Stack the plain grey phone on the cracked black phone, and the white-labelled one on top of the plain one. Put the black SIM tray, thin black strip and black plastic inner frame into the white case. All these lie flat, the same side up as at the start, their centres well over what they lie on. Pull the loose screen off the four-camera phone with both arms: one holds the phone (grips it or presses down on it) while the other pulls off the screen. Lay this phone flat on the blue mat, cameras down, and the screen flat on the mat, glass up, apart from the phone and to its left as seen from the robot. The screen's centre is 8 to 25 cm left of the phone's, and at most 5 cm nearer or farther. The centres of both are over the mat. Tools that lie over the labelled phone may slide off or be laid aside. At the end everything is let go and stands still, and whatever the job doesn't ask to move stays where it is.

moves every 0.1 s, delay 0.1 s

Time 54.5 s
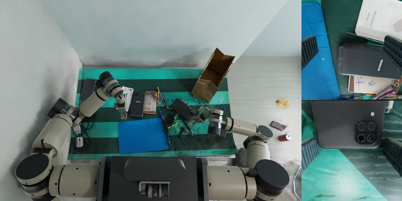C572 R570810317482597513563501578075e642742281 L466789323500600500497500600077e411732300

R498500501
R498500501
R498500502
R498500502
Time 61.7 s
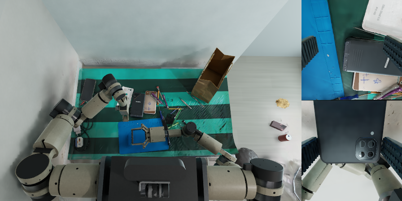C572 R475771281401492491509500400072e606769252 L469789319500600500497500600077e413733299

R513503502 L507501491
R514503502 L507501491
R513504502 L507501492500499500500
R513504502501500499490 L507501491
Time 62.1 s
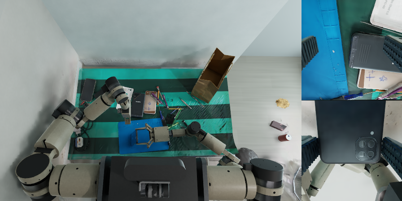C572 R481772282401492491509500400072e610769251 L472790316500600500496500600077e415734298

R513504502501500497490 L507501491
R513505501500500497490 L507501492
R513506501501500494490 L507502491500499500500
R513506502501500492490 L507502491
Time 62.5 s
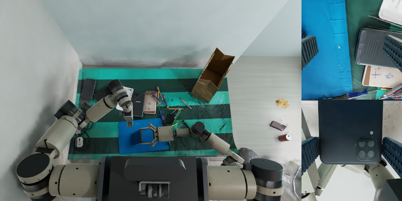C572 R486774283400496491509500400072e616769252 L474790312500600500495500600077e418735297

R513507501501500492490 L507501491
R513507501501500491490 L507501491
R513508501501500491490 L508501491500499500500
R512508501502500492490 L507501492
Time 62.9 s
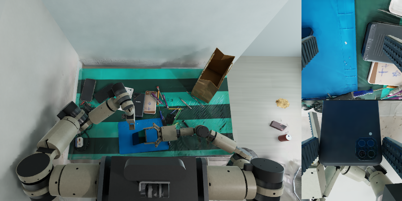C572 R492777283401509491509500400072e625766256 L477791308500600500494500600077e420736295

R511508501502500491490 L507501491
R511509501501500490490 L507501491500499500500
R511509501501500492490 L507501492
R511509501501499492490 L507502491
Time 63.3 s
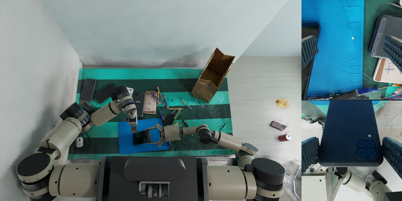C572 R496780284403523492508500400072e632761262 L480791304500600500493500600077e423737293

R510509501501499490490 L508502490
R509508501501500492490 L507501491500499500500
R509509501501500492490 L507501491
R510511501501500490490 L508501491
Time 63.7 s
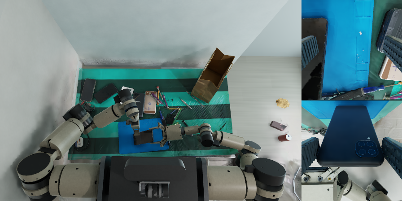C572 R501784284407535492509500400072e634759264 L483792300500600500492500600077e426738292

R508509501501500492490 L507501492
R507509501501500492490 L507501491500499500500
R508511501502500490490 L508502490
R506508501501500492490 L506501492
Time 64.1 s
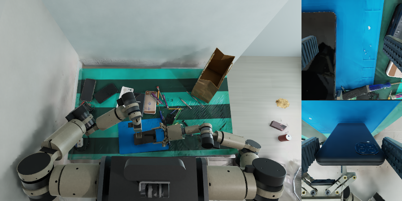C572 R504789285413548492509501400072e634758266 L487792297500600500491500600077e429738290

R506508501501500492490 L506501492
R507510501501500490490 L508503490500499500500
R505508500501500493490 L506502492
R505508500501500492490e491502502 L506502493e502497501
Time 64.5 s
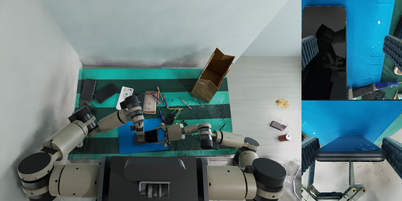C572 R507793285420559493509501400072e631758268 L489793293500600500490500600077e431739288

R507511501501500489490 L507503492e503497501
R503507500501500493490 L504502495
R503507500501500494490 L504502495
R504510500501500491490 L505503494
